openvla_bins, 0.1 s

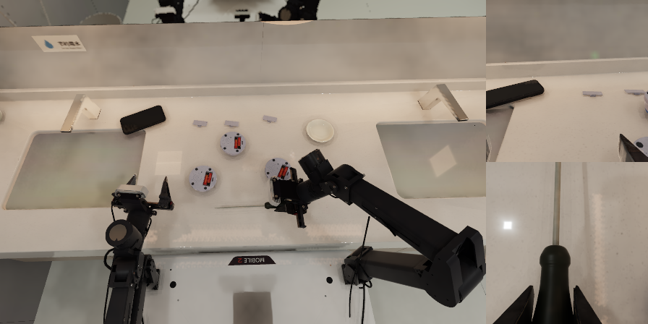R 103 126 790, -61 41 68, -4 -87 49, 26. L -267 52 768, 9 -87 49, 100 6 -8, 88. Camera 826, -1 -48 -88

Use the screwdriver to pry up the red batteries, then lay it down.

128 129 129 128 128 128 0 128 128 128 128 128 128 255
